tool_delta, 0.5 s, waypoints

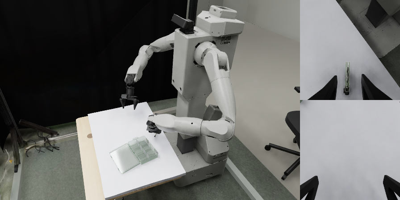R -161 1018 1383, -7 85 -52, -94 12 33, 89. L 45 1094 1202, 15 86 50, 96 0 -29, 34. Camera 1131, 0 56 83, 100 0 0

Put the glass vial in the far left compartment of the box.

R499502500499500500500 L495494524500500500499
